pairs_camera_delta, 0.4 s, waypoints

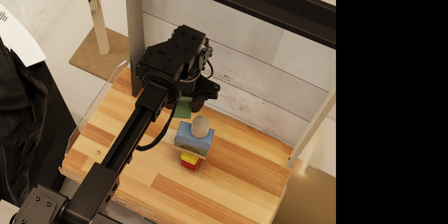R 22 -15 740, -2 43 90, -100 -8 1, 29. Camera 874, 0 -44 -90

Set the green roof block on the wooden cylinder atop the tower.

position x=+31 y=+8 z=-4 rotation rx=+0.1 ry=+0.8 rz=+0.2 grip=-5
